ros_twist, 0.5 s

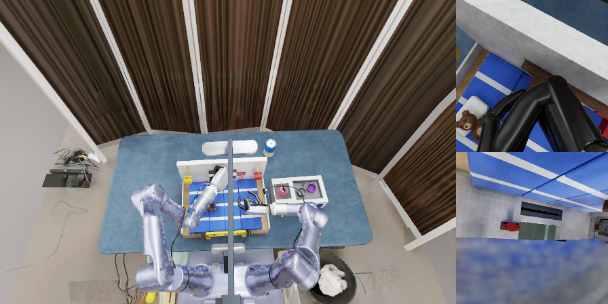R 375 -87 190, 84 46 -27, -50 86 -10, 38, tips -20 91 126, -33 121 145, -31 77 88, -46 80 76, -61 81 63. L 462 53 223, 41 26 -87, 53 -85 0, 11, tips 16 95 109, 40 109 135, 32 81 73, 48 82 65, 64 82 55. Camera -92 9 1389, 51 -2 -86, -3 -100 0

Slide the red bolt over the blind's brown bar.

right_twist: {linear: {x: 0.085, y: -0.006, z: -0.015}, angular: {x: 0.08, y: 0.13, z: -0.38}}
right_gripper: {position: 0.037}
right_thumb: {thumb_x: 0.000, thumb_y: 0.000, thumb_z: 0.000}
right_index: {index_x: 0.000, index_y: 0.000, index_z: 0.000}
right_middle: {middle_x: 0.000, middle_y: 0.000, middle_z: 0.000}
right_ring: {ring_x: 0.000, ring_y: 0.000, ring_z: 0.000}
right_little: {little_x: 0.000, little_y: 0.000, little_z: 0.000}
left_twist: {linear: {x: 0.001, y: 0.000, z: -0.059}, angular: {x: 0.01, y: -0.01, z: 0.00}}
left_gripper: {position: 0.011}
left_thumb: {thumb_x: 0.000, thumb_y: 0.000, thumb_z: 0.000}
left_index: {index_x: 0.000, index_y: 0.000, index_z: 0.000}
left_middle: {middle_x: 0.000, middle_y: 0.000, middle_z: 0.000}
left_ring: {ring_x: 0.000, ring_y: 0.000, ring_z: 0.000}
left_little: {little_x: 0.000, little_y: 0.000, little_z: 0.000}
